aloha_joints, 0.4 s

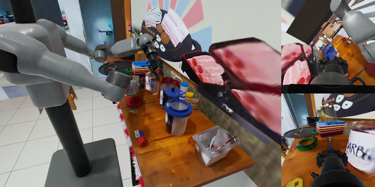R joints 3 76 -77 69 73 3 2, 573 239 11, 42 79 -44, 89 -46 1, 14. L joints 2 -74 11 -67 5 -17 73, 597 -96 230, 4 -84 -54, -67 38 -64, 27. Camera 266 -771 590, 25 81 -53, 96 -29 -1
[0.042, -1.289, 0.199, -1.169, 0.095, -0.296, 1.272, 0.31, 0.053, 1.320, -1.340, 1.197, 1.276, 0.047, 0.030, 0.15]

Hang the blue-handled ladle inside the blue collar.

[-0.042, -1.381, 0.302, -0.929, -0.013, -0.402, 1.238, 0.30, 0.065, 1.307, -1.329, 1.226, 1.280, 0.027, 0.038, 0.00]
